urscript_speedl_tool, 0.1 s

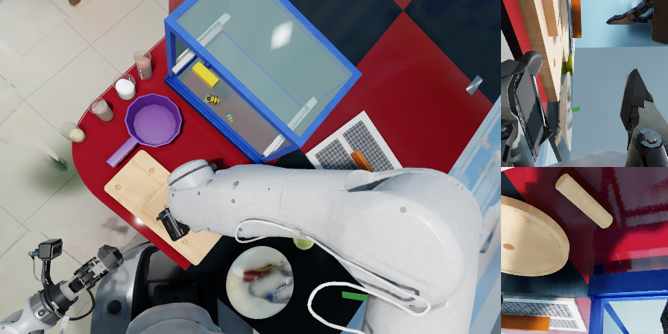R 91 753 19, 23 97 4, -50 9 86, 105. L -141 788 -126, 77 -1 63, 0 -100 -1, 46. Camera 846, 22 97 11, 97 -22 0

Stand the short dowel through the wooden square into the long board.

speedl(in_tool([0.003, -0.024, 0.088, -0.41, -0.21, -1.06]), a=5) # right
rq_move(33) # right
speedl(in_tool([0.000, 0.000, 0.000, 0.00, 0.00, 0.00]), a=5) # left
rq_move(157) # left
